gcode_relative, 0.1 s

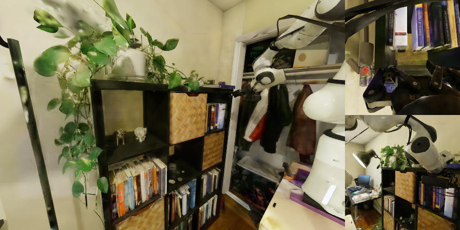R 548 -330 -66, 90 -3 -43, 4 100 2, 81. Camera 66 683 -46, 77 -61 -19, -61 -79 2

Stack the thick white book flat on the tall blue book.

G91 G1 X3.2 Y-1.7 Z-14.1 A0.0 B0.9 C-0.1 S79.5
